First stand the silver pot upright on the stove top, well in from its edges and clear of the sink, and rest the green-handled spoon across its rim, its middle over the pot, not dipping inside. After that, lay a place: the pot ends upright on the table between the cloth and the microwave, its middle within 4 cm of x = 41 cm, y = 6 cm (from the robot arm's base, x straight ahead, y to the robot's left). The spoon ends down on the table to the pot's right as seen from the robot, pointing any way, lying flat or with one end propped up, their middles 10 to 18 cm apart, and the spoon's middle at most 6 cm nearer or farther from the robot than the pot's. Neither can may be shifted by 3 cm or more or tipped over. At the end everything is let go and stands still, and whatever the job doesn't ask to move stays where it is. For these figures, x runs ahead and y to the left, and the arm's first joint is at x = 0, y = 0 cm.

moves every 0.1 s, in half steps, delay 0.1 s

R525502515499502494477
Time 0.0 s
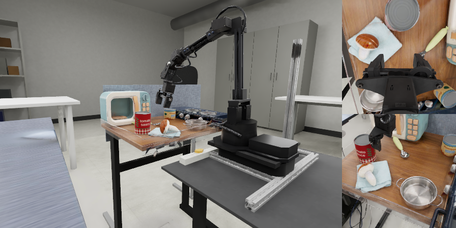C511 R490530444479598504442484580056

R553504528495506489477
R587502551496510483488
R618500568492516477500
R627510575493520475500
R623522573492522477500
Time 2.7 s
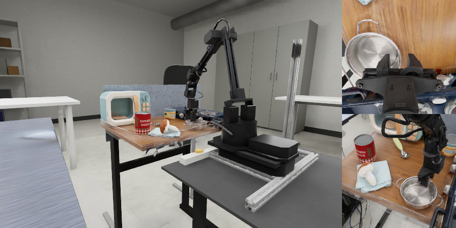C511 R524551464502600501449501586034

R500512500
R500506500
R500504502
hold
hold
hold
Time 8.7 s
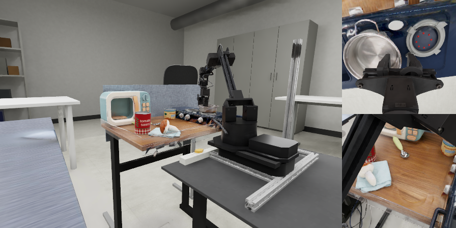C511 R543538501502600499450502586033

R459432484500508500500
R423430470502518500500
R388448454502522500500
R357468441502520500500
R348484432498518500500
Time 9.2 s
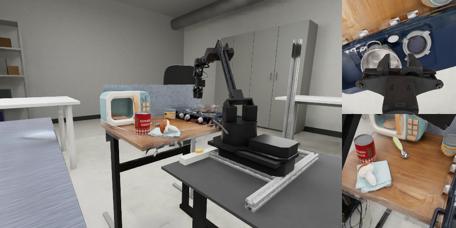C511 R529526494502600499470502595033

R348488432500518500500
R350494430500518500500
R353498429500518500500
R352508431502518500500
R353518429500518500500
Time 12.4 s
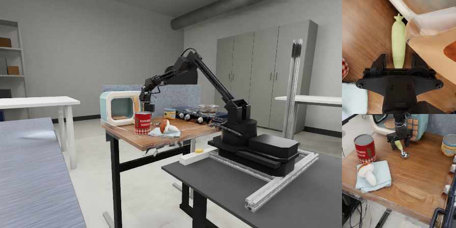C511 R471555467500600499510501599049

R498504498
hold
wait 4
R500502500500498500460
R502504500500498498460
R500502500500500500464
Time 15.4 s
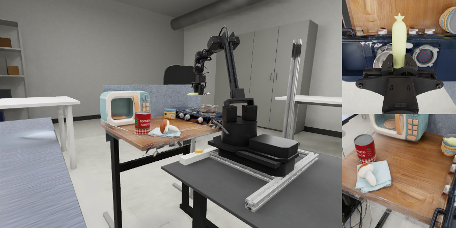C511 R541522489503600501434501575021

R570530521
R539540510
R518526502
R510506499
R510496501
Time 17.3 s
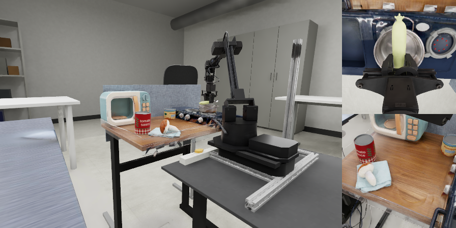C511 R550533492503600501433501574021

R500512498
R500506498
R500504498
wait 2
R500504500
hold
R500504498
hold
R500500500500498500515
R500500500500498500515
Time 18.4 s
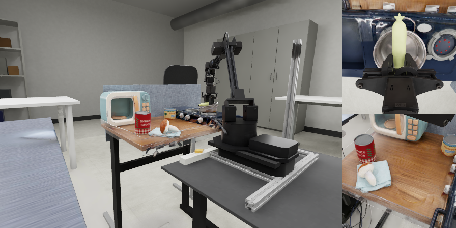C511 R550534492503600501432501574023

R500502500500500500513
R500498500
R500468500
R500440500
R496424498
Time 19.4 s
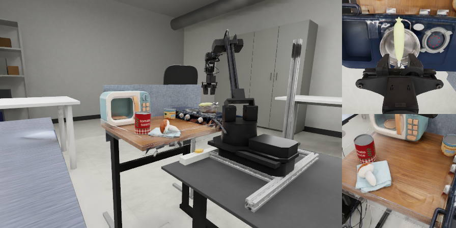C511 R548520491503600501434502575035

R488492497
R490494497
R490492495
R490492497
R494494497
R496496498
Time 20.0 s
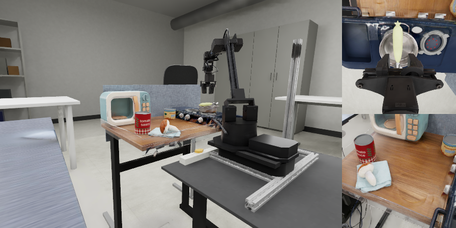C511 R547519490503600500433502574035

hold
hold
hold
R502524500498496500510
R504548500500492500510
R506558501500492500506
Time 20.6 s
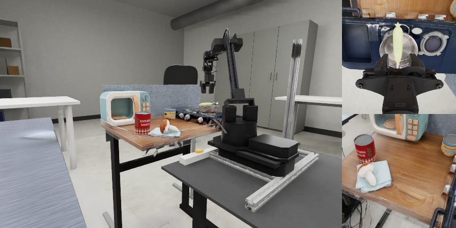C511 R547522490503600500432502573044

R506556501
R506548503
R504546502
R504536502
R504530502
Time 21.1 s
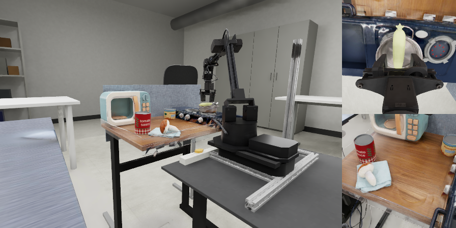C511 R547531489503600501430502572045

R504520502
R504512502
R504510502
R502510502
R504508502
R502506504
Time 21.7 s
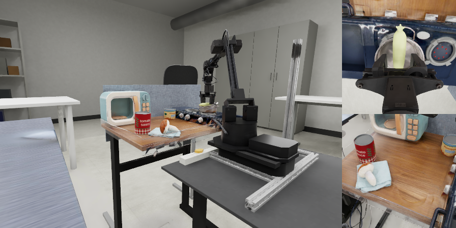C511 R547533489503600501430502572045

R504506502
R502504502
hold
hold
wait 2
R500500500500498500460
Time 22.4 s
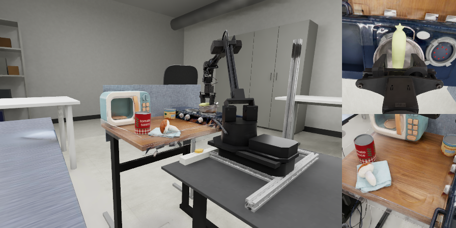C511 R547533490503600501430502571045

R500500500500498500460
R500500500500500500469
R500500500500500500478
R500500500500500500478
R500500500500500500478
R498468498
R494438497500498500490
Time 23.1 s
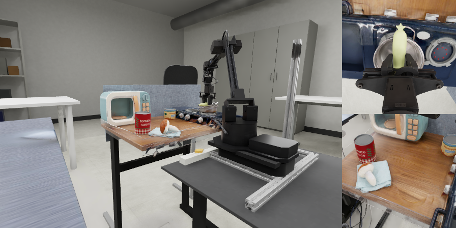C511 R547533490503600500429502571022

R452438481500474500490
R410444473504452500490
R376464457502438500490
R360480449500432500490
R363506448500434500490
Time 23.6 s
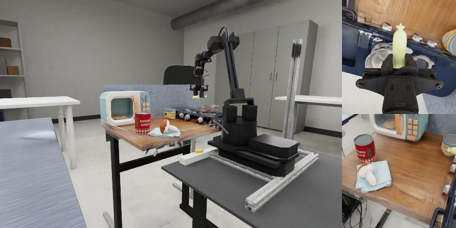C511 R529524484503600503409501541022

R367528448498436500490
R392560455498448500490
R415588465500460500490
R450594475498474498490
R474586483496486498490
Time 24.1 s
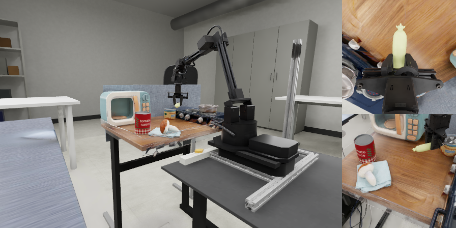C511 R507536476501600504400501506022

R487568489496494498490
R495554493
R494528495
R496508496
R494500497
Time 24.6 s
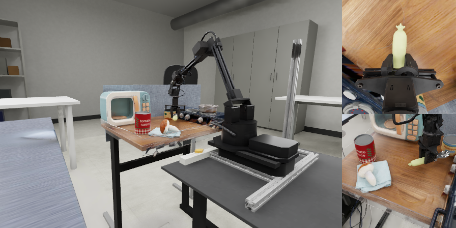C511 R505549475502600503400502502022

R494498497
R494498497
R494498497
R496498500
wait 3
R500514496
R503528492
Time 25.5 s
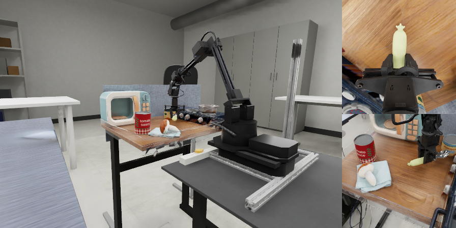C511 R504549475502600503400502501022

R503532494
R502528496
R500522498
R500520498
R500512498
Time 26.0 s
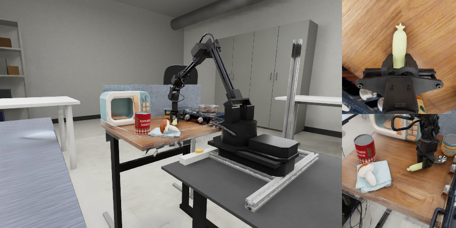C511 R505555474502600503400502501022

R500506498
R502504498
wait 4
R500502500500500500515
R500500500500500500515
R502502498498500500512
R500496500
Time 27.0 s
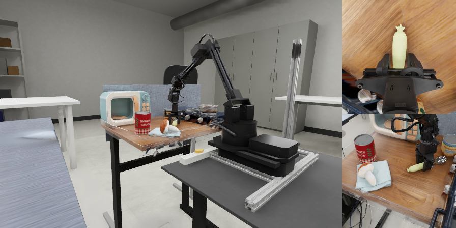C511 R504556474502600503400502501035

R500462502
R502428502
R506394505502504500500
R509368515506510503500
R530366525506524505500
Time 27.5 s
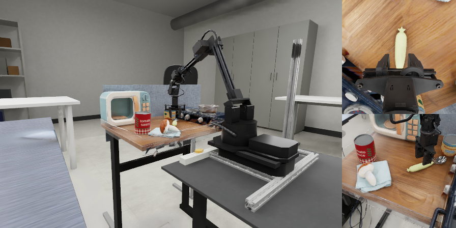C511 R505545472504600500400504501035

R548370537506538503500
R581396557504560502500
R603418571504576502500
R619456577502586500500
R624482581500590500500
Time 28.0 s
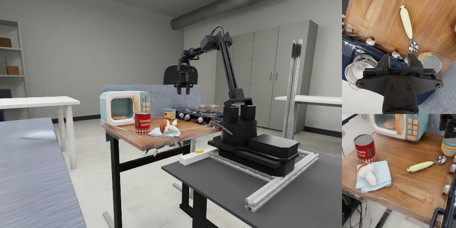C511 R520518485502600503414500550035

R623508577496588500500
R619518575498584500500
R599536556498566500500
R580550542498550500500
R550548521498528500500
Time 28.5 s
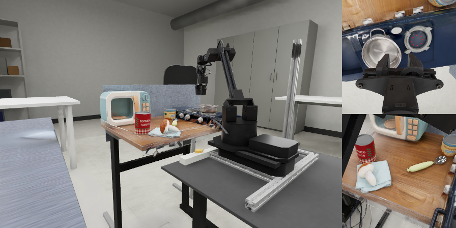C511 R542525500503600498459503591035

R525542511500510500500
R514520503
R510506501
R508496501
R508494501
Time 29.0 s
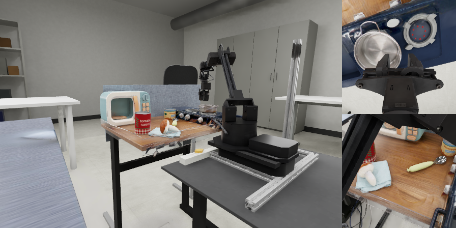C511 R544530501503600499462502593035

R510496503
R510496501
R508494501
R504496502
R502498500
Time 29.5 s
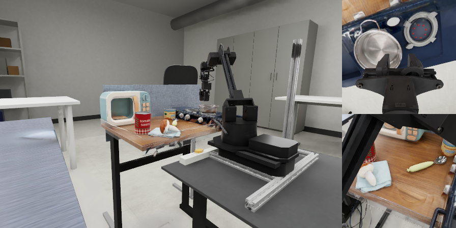C511 R545530501503600499463502593035

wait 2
R502516502
R502536504
R502540502
R500540500
R500532500
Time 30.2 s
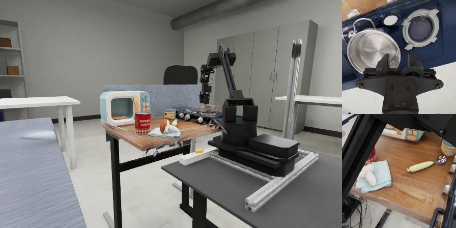C511 R545534502503600501463500593035

R500526496
R500514496
R498506498
R498504500
R500506498
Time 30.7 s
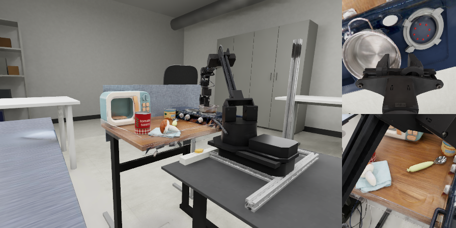C511 R546538502503600500464501593035

R498504498
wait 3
R500502500500500500464
R500500500500500500464
R500500500500500500479
R498500500500500500493
R500502500500500500493
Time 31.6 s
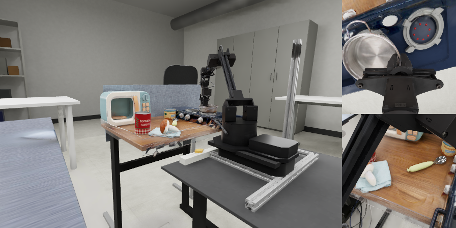C511 R545538502503600500464501593007

R500502500500500500493
R492462497
R483424492500504500493
R437434471500514500494
R392454457504522500494
R363468446504518500494
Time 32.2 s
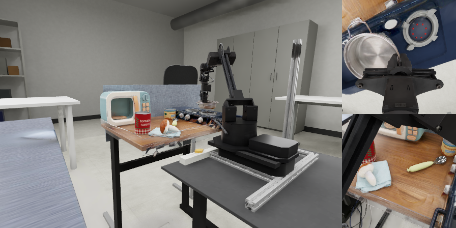C511 R540531498503600497479503598007

R347480440502516500494
R349480442504516500494
R353486441504516500494
R354494439502516500494
R356500437502516500494
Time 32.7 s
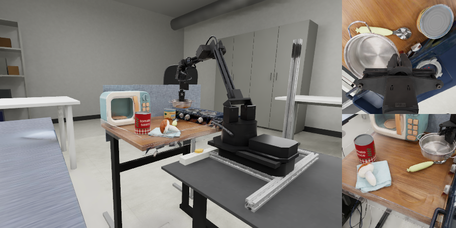C511 R507530485502600497503503600007

R362516438502516500494
R369530440502516500494
R398550451500508500494
R425560464500502500494
R460554480
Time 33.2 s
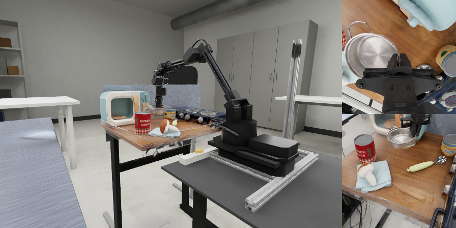C511 R482539474501600497519502598007

R483546488
R491522493
R495504493
R492494497
R492494495
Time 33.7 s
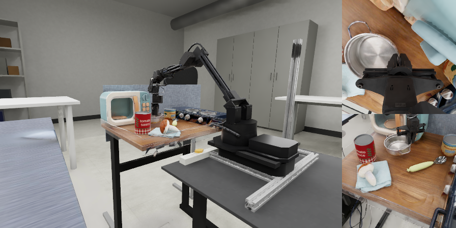C511 R481545473501600497518502598006

R494494495
R494492495
R494496497
R496498498
hold
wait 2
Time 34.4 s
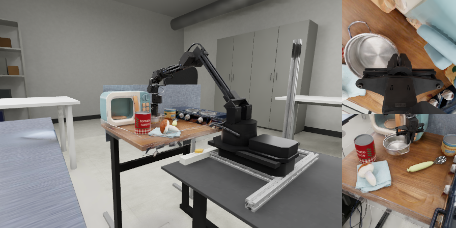C511 R480545473501600497518502598006

hold
R498512502
R491524505
R493528505
R494530503
R498522504
R498514502
R498508502
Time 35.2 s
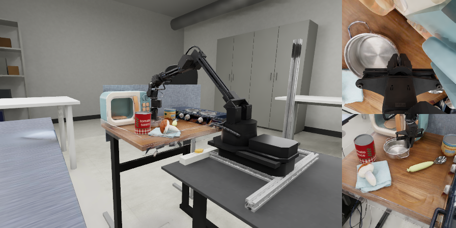C511 R479551473502600497518503598006

R500506504
R498506502
R498506502
R498506502
R496504504
R496504504
R500504500
R502506500
hold
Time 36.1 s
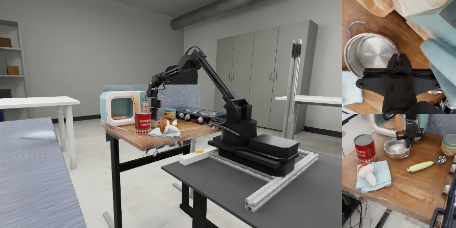C511 R479550474501600498518502598006

hold
hold
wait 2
R500500500500500500528
R500502498500500500528
R504498498500500500520
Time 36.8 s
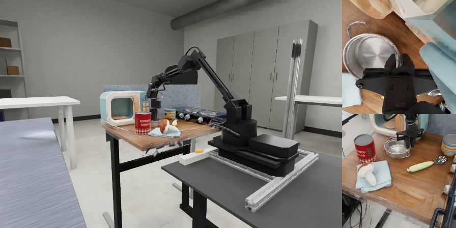C511 R479552474501600498518502598030

R500488500
R500452498
R502418498
R507386493
R511372487
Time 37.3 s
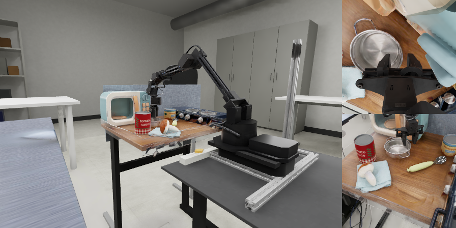C511 R479545473502600496518503598033

R534406467
R549442453
R549468453
R540478466
R522484484
